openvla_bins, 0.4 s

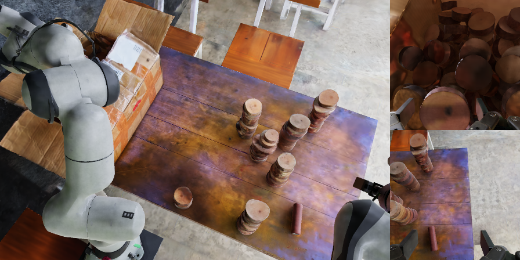R 469 158 919, 17 4 98, 90 39 -18, 88. L -431 -259 1382, 50 27 83, -7 96 -27, 88. Camera 1269, 0 -47 -88

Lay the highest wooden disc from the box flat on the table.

128 128 128 128 128 128 255 127 128 127 128 128 128 255
